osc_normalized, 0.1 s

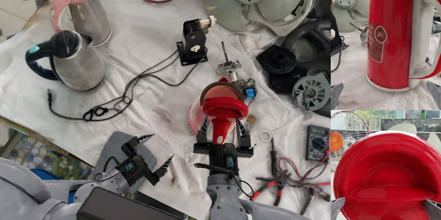R 327 -77 283, 95 24 -19, 25 -97 0, 73. L 228 55 157, 83 -42 -35, -45 -89 0, 82. Camera 97 -5 942, 30 11 -95, 34 -94 0

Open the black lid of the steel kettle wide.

[-0.021, -0.019, 0.005, -0.004, 0.001, 0.066, -0.78, 0.000, 0.000, 0.000, 0.000, 0.000, 0.000, -1.00]
